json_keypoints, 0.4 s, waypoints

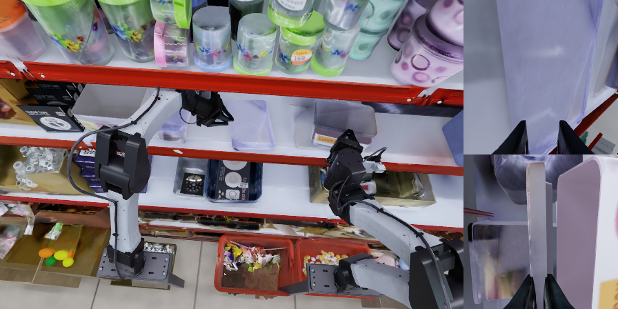R 373 -296 107, 93 -37 -8, -8 2 -100, 9. L 437 68 52, 12 -72 -68, 12 -67 73, 23. Camera -81 37 743, 49 1 -87, 6 -100 3
{"right": {"points": [261.6, -251.6, 116.5, 373.9, -296.2, 121.2, 371.4, -295.7, 91.9]}, "left": {"points": [422.4, 154.6, 133.5, 439.9, 53.6, 67.6, 434.8, 82.6, 35.9]}}

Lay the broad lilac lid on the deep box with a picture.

{"right": {"points": [260.4, -250.1, 112.7, 370.4, -299.2, 112.3, 368.6, -298.7, 91.8]}, "left": {"points": [427.2, 149.8, 127.2, 444.4, 50.0, 59.3, 439.4, 80.0, 28.0]}}
